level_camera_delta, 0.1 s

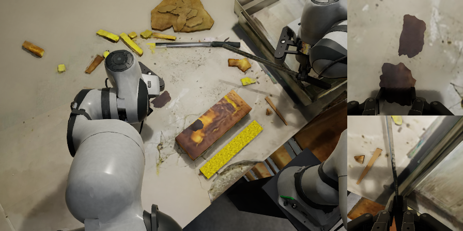R 443 806 403, 27 96 -10, 37 0 93, 17. L -127 892 312, 1 100 0, 75 -1 -66, 45. Camera 943, 0 95 31, 100 0 0

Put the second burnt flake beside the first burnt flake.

R500500500500500500483 L493529514500500501495
